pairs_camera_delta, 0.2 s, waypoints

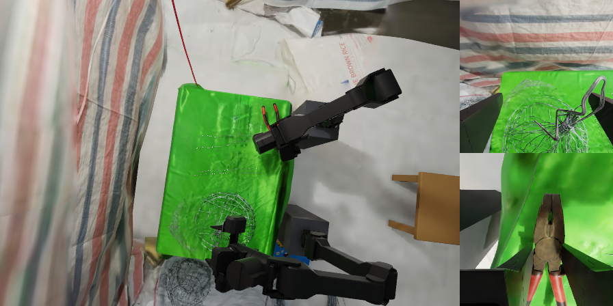R 177 -52 992, 2 6 100, -97 26 0, 23. L -49 251 730, -75 -8 66, 15 -99 5, 86. Camera 1024, 0 -6 -100

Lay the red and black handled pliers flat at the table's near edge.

R: position x=+0 y=+0 z=+5 rotation rx=+0.1 ry=+0.1 rz=-0.1 grip=-23 | L: position x=+0 y=+0 z=+0
